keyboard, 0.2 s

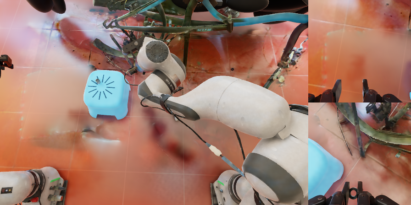R -75 773 449, -23 90 37, 85 0 53, 16. L -658 700 415, -2 98 21, 99 0 12, 36. Camera 1034, -1 94 33, 100 1 0

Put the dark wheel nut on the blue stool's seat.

R> a49 r5 s17 q4 x16
